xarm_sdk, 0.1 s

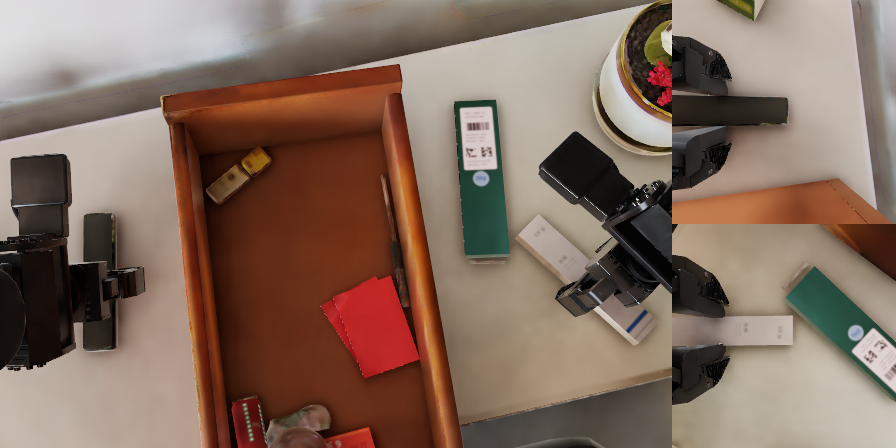R 292 -266 23, 8 6 -99, 53 -85 -1, 29. L 410 250 21, 27 -5 -96, -16 -99 0, 34. Camera 165 44 976, 25 -6 -97, -23 -97 0
right.set_servo_cartesian([291.6, -265.8, 22.6, -179.5, -5.8, 31.9])
right.set_gripper_position(298)
left.set_servo_cartesian([409.6, 250.0, 21.5, 180.0, -15.8, -9.5])
left.set_gripper_position(355)

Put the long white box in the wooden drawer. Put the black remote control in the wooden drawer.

right.set_servo_cartesian([295.1, -263.9, 63.8, -179.9, -6.1, 29.6])
right.set_gripper_position(226)
left.set_servo_cartesian([411.3, 250.1, 58.7, 179.9, -16.2, -9.3])
left.set_gripper_position(233)
